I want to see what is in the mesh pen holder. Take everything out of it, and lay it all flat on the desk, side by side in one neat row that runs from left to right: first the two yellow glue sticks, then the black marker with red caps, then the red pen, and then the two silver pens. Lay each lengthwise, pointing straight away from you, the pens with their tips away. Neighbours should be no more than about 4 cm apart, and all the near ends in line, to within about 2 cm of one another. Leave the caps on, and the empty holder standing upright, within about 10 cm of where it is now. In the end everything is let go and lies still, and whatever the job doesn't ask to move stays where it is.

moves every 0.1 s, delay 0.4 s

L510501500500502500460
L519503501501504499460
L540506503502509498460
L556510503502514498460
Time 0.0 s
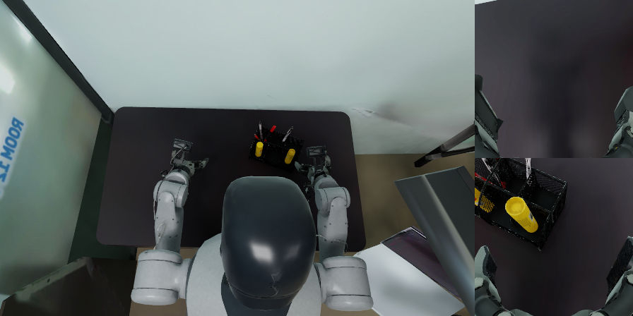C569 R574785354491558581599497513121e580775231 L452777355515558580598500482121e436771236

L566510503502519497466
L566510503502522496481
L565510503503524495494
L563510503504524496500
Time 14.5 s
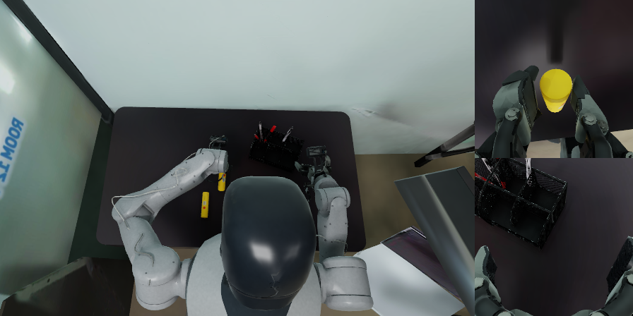C569 R574785354491558581599497513121e580775231 L480793343508598517599494492031e412739291

L457534474478497504490
L464533477483497504490
L471531482488498504490
L484522487493499501490
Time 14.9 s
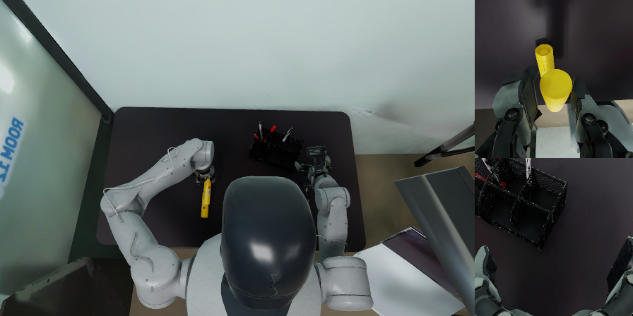C569 R574785354491558581599497513121e580775231 L464803333501598480600498497031e407730295

L489516491497499501490e500496502
L496508496e500493503
L495502500
hold
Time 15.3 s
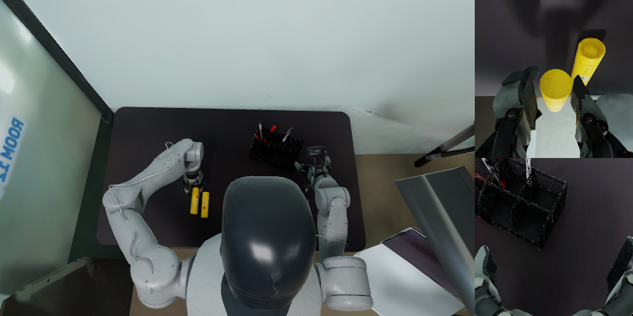C569 R574785354491558581599497513121e580775231 L451815325498591460600502500031e408729296

hold
hold
L500504500500500500504
L500508500
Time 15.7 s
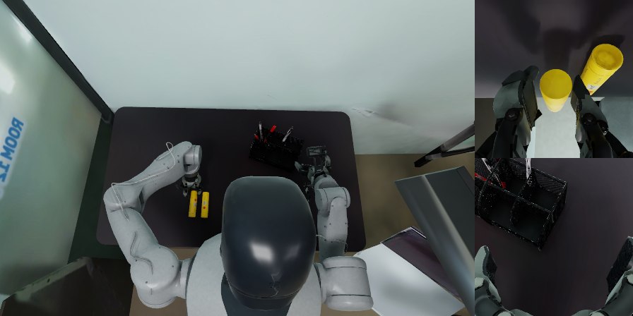C569 R574785354491558581599497513121e580775231 L449818323498591458600503500031e408728296

L501510499
L501512498500499500500e505497505
L501510499e505494507
L498506501
L499503501500500500514
L500502500500500500508
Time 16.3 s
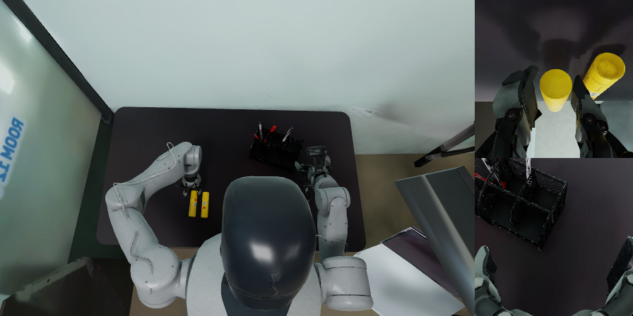C569 R574785354491558581599497513121e580775231 L449821324498591458600502501031e409729297

Le502495504
Le502495504
hold
hold
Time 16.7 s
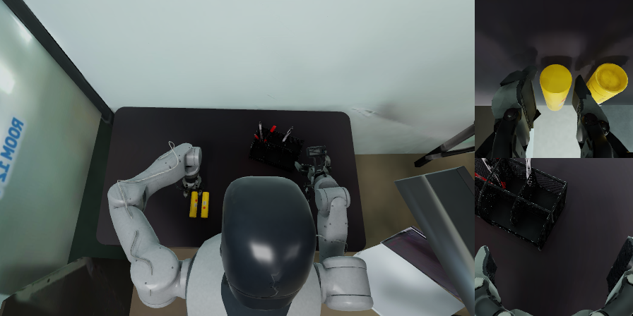C569 R574785354491558581599497513121e580775231 L449823324498591459600503501037e410727298

hold
hold
L500492500
L500483500
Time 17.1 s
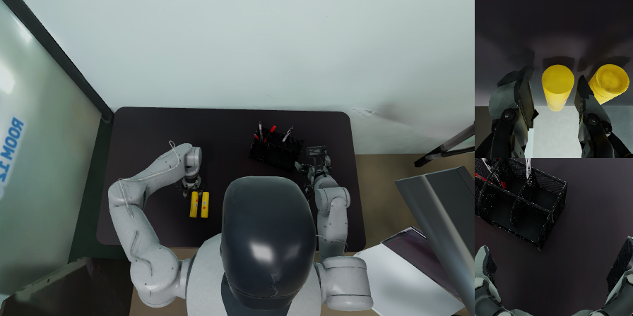C569 R574785354491558581599497513121e580775231 L449823324498591458600503501039e410726299

L506473507503502498486
L512468513506504496486
L524468525512508492492e495477505
L533470534516511490500e498479506
L535474536519513489500
L536478536521514488500
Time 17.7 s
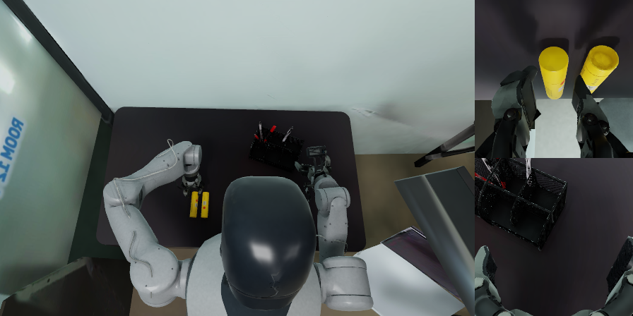C569 R574785354491558581599497513121e580775231 L451816325499592461600501499031e408722299

L534481534521514487500
L534482533521514487500
L532484532521514487500
L533486531521515487500
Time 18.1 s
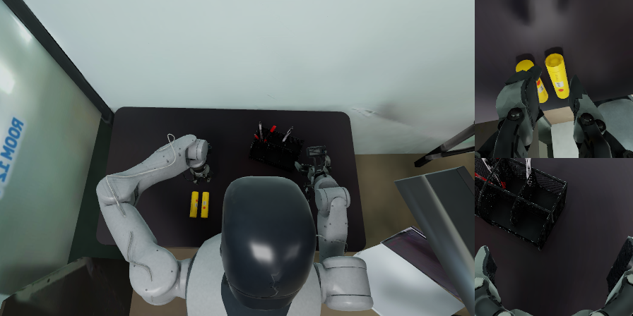C569 R574785354491558581599497513121e580775231 L463806338509598483597488481026e407716300

L532488531521514488500
L533489531521514487500
L535490531521514487500e506516500
L535491533520513488500e511518502
